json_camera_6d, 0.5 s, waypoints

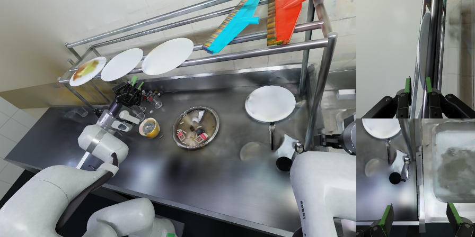R 451 66 495, 48 15 87, 88 -2 -48, 88. L -165 -152 748, 58 -81 -7, 57 34 75, 26. Camera 959, -39 -61 -69
{"right": {"position": [0.451, 0.066, 0.495], "rotation": [0.058, -0.988, 0.142, 0.877, -0.018, -0.481], "gripper": 0.088}, "left": {"position": [-0.165, -0.152, 0.748], "rotation": [0.580, 0.473, -0.663, 0.573, 0.342, 0.745], "gripper": 0.026}}

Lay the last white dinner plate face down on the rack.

{"right": {"position": [0.451, 0.066, 0.495], "rotation": [0.058, -0.988, 0.142, 0.877, -0.018, -0.481], "gripper": 0.088}, "left": {"position": [-0.171, -0.125, 0.742], "rotation": [0.562, 0.481, -0.673, 0.573, 0.360, 0.736], "gripper": 0.026}}
